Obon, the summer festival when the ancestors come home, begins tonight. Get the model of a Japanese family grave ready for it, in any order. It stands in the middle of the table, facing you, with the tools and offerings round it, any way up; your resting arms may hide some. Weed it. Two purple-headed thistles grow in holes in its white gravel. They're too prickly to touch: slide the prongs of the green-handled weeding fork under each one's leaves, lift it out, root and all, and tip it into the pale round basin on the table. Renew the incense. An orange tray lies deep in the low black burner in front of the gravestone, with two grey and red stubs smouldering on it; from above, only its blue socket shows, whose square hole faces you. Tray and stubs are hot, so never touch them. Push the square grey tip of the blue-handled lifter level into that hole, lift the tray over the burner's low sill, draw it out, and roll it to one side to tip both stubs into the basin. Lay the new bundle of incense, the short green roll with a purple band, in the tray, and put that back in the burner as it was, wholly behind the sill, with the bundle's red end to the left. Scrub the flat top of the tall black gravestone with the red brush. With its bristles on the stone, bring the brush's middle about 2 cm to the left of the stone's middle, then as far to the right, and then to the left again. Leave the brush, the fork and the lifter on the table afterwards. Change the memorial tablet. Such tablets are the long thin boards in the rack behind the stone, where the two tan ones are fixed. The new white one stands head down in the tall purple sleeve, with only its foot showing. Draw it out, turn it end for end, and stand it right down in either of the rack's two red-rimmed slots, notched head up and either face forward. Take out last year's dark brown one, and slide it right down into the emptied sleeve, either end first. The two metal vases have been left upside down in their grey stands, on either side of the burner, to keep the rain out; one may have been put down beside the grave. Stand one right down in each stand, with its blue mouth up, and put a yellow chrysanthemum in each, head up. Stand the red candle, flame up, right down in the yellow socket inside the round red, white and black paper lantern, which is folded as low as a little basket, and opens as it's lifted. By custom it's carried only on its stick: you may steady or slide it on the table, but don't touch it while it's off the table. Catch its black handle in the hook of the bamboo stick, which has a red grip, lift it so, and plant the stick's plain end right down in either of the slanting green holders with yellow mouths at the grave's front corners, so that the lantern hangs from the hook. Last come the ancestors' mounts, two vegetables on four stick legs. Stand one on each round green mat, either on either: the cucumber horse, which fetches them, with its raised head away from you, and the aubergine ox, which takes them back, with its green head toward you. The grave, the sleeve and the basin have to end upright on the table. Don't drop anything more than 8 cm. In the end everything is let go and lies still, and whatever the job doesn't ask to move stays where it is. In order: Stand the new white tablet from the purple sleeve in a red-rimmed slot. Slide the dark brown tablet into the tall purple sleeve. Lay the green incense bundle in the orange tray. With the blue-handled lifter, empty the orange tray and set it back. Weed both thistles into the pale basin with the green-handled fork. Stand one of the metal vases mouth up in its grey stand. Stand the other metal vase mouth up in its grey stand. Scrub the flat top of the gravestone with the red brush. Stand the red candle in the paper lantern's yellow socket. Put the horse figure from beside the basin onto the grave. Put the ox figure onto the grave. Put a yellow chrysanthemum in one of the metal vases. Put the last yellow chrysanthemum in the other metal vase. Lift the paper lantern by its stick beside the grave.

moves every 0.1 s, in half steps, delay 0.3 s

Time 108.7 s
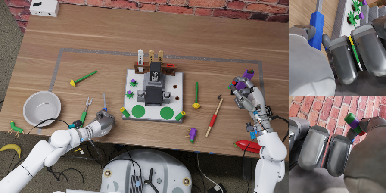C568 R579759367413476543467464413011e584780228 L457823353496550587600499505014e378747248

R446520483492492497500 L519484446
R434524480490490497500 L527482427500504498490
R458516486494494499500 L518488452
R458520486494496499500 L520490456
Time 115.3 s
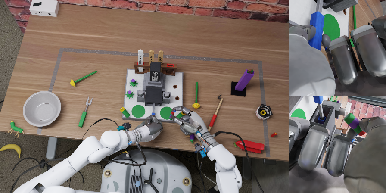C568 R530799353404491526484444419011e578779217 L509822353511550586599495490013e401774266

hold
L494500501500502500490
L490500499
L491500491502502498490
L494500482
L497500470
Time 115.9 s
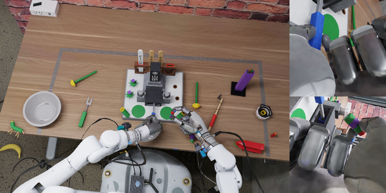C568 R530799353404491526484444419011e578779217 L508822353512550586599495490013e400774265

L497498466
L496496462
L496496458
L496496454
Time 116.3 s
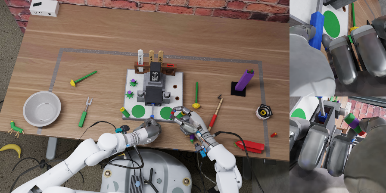C568 R530799353404491526484444419011e578779217 L507822347513549586599494489013e397772262

L495496450
L489492443500496500490
L482486437500494500490
L472478434500490500490e462460457
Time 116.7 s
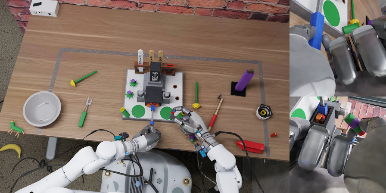C568 R530799353404491526484444419011e578779217 L507822340513549586599494489013e394770257

L464472435500488500490e458450456
L473478450500492500490
L469480453498490500490
L459476452500486500490
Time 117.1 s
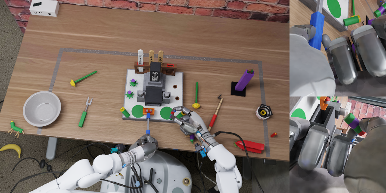C568 R530799353404491526484444419011e578779217 L501817327506549587600494497013e388763248

L466478455500490500490
L462482455500488500490
L450478459500484500490
L458484460498488500490
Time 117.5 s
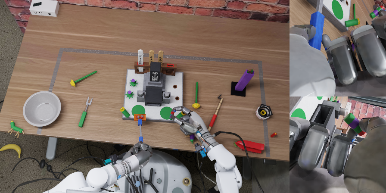C568 R530799353404491526484444419011e578779217 L495814320500549587600494503013e383755241

L452486464498488500490e471430489
L443482467500484500490
L453486470500488502490
L449490473498488502490
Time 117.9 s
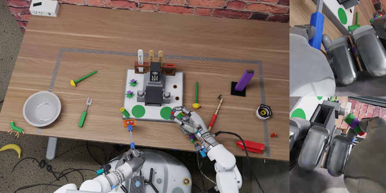C568 R530799353404491526484444419011e578779217 L484809314489548587599494515013e377741237

L438486480500484500490e493434452
L446492483500486500490e501448444
L438498486498484502490
L431494492498484502490
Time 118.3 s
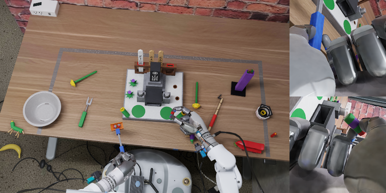C568 R530799353404491526484444419011e578779217 L475806310482547587597494523013e375730233

L441496496498486502490
L438498502500486502490
L432496508502484500490
L440498508500484502490
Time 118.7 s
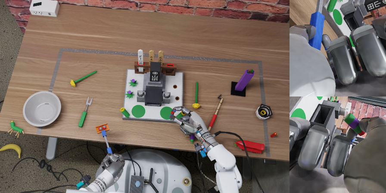C568 R530799353404491526484444419011e578779217 L462805309472547583594495534013e376720222

L441502514500484502490
L436502522500484500490
L446500521502486500490
L446502527502486502490
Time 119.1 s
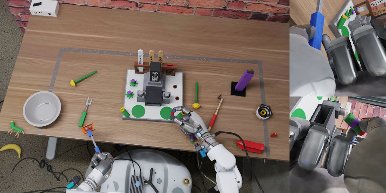C568 R530799353404491526484444419011e578779217 L450805311463547580589495545013e377716217

L443504536502484502490
L449502535502486502490
L453502539502486502490
L448506545502486502490
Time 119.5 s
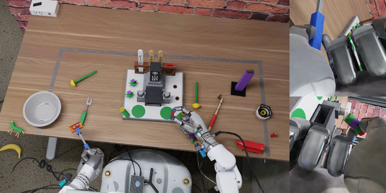C568 R530799353404491526484444419011e578779217 L440806316455547576584495553013e378716214

L456504542502488502490
L458504546502488502490
L457508554502486500490
L465506550504488502490
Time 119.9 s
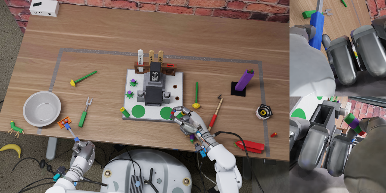C568 R530799353404491526484444419011e578779217 L432807323448547572580495560013e378719215

L467506553504490502490
L467512557502488500490
L471508551502490502490
L477508554502490502490
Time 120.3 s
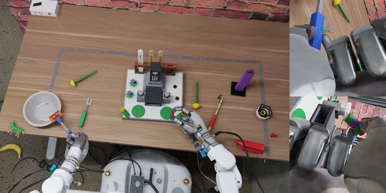C568 R530799353404491526484444419011e578779217 L425809331442546567574494567013e378725219

L476514561502488500490
L481508552504490500490
L486502540507492491490
L487502535508492483490
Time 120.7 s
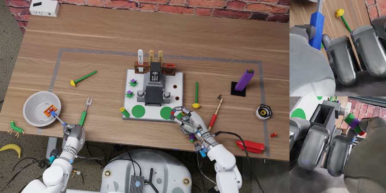C568 R530799353404491526484444419011e578779217 L419812342437546562568494573013e377731224

L488496523514494475490
L493490511519496470490e526524453
L492492497519494466490e529522447
L489492495519494466490
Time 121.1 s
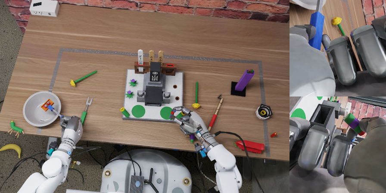C568 R530799353404491526484444419011e578779217 L417811349439548563563482575013e379737225

L492488499521496466490
L492492497519496466490
L492492497519494466490
L492490499519494466490
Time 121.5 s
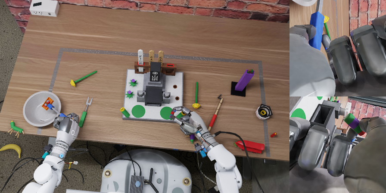C568 R530799353404491526484444419011e578779217 L416808349452553570553454571013e384742217

L494490501521492466490
L494490501521492468490
L496492500521490468490
L496492502521488468490
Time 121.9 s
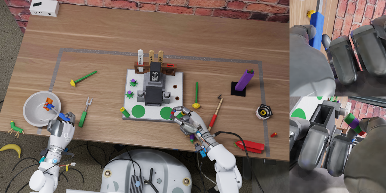C568 R530799353404491526484444419011e578779217 L415806349461553575538436566013e390747213

L496492502521486468490
L496490502521488468490
L498490502521488468490
L496490502521488468490
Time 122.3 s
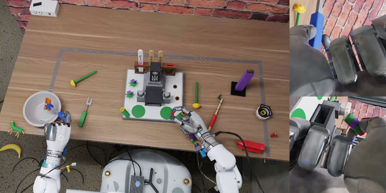C568 R530799353404491526484444419011e578779217 L414804349467550580514418556013e399757211

L498490504521486468490
L498490504521486468490
L498488504519486468490
L498490504519484470490
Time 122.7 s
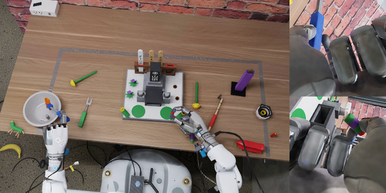C568 R530799353404491526484444419011e578779217 L413802350471545584493411545013e408764211

L499488506519482470490
L499490506519482468490
L499488506519482468490
L501490506519482470490
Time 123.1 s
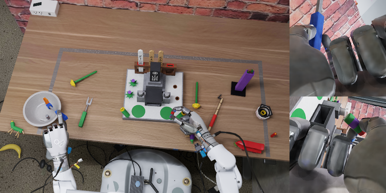C568 R530799353404491526484444419011e578779217 L412800350470539587466411528013e421772213

L501488506519480470490
L501488506519480468490e578524523
L501492506512490481490e551514513
L500498504503498494490
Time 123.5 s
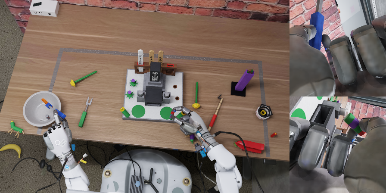C568 R530799353404491526484444419011e578779217 L411798351466535587447416513013e431776215

L494500499
hold
hold
hold
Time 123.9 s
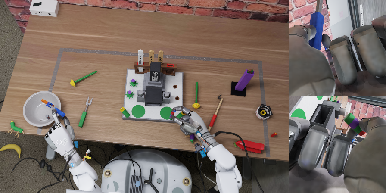C568 R530799353404491526484444419011e579779218 L412797352466534588439421507013e437778217

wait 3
R494500503503490488500 L502502500493506513490
R488500505508480477500 L504506498486514525490
R483498510509474471500 L499510494483516530490
R481500512509474471500 L499512492483516530490e456478476
R479500512509474471500 L501512492483518530490e456476476
R477502512511474471500 L501512492481518528490
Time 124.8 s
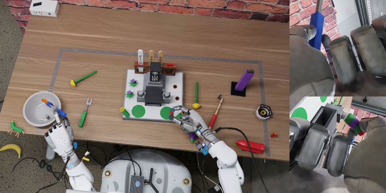C568 R528800353401502515486449415011e584778222 L412798351468536588451414517013e432776215

R475504514511474471500 L499510494481516530490
R475504514509476471500 L501508494483516530490
R475504514509476471500 L501510494481516530490
R473506513511474469500 L502510496481514530490
